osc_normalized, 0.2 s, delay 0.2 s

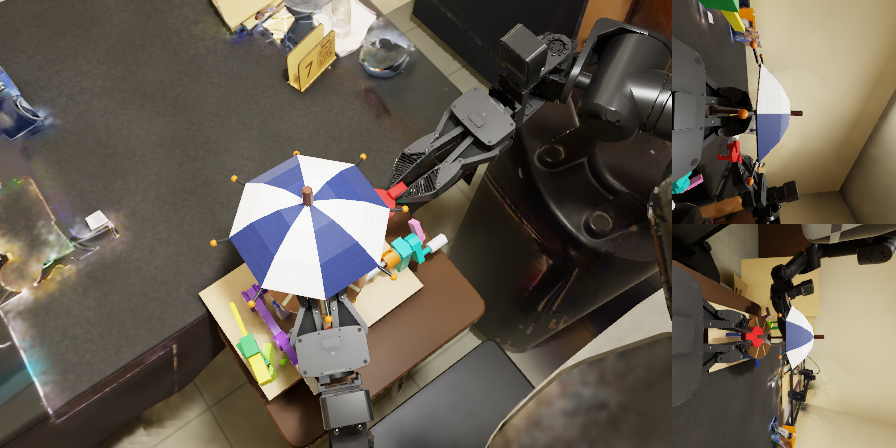R 365 -82 161, -1 96 -27, 100 0 -1, 13. L 367 53 193, 88 -41 24, -42 -91 -1, 8. Camera 134 182 787, 35 -24 -91, -58 -82 0

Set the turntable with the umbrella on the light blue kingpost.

[0.000, 0.000, 0.000, 0.000, 0.000, 0.000, 1.00, 0.000, 0.000, 0.012, -0.001, -0.007, -0.001, 1.00]
